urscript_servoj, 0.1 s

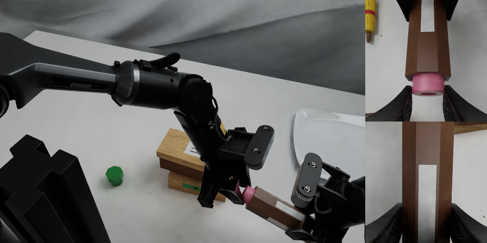R joints 2 78 -35 34 52 -101, 201 -192 115, 6 45 -89, 99 -14 0, 42. L joints -43 109 -75 -31 45 68, 216 -87 134, -4 -50 -87, -99 15 -4, 29. Camera -100 -86 616, 66 23 -72, 32 -95 0
servoj([0.0325, 1.3640, -0.6044, 0.5917, 0.9123, -1.7579]) # right
rq_move(148) # right
servoj([-0.7587, 1.8969, -1.3156, -0.5451, 0.7794, 1.1831]) # left
rq_move(180) # left

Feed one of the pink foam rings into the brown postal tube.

rq_move(176) # right
servoj([-0.7678, 1.9116, -1.3302, -0.5560, 0.7740, 1.1898]) # left
rq_move(207) # left
